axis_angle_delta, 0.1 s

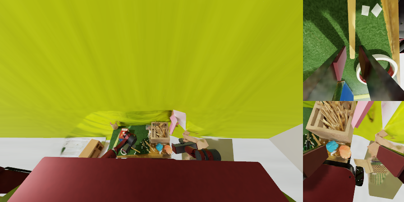R 369 -228 214, 52 9 -85, 18 -98 0, 92. L 397 202 18, 0 0 -100, -91 41 0, 22. Base. Camera 91 -1 965, 73 1 -68, 2 -100 1

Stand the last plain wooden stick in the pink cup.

right position: 0.0 0.0 0.0
left position: 0.0 0.0 -0.2; rotation: 0.04 -0.02 -1.00 0.1; gripper: 2.2
base: 0.0 0.0 0.0
